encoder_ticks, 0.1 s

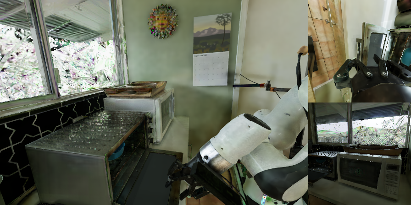R joints -7 -37 74 -170 40 180 113, 334 277 71, 63 9 -77, 77 9 63, 60. Camera 243 662 477, 36 -90 -23, -93 -36 -4
1964,1626,2894,114,2504,4101,3331,60

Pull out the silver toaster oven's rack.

2067,1492,2764,123,2493,3926,3302,60
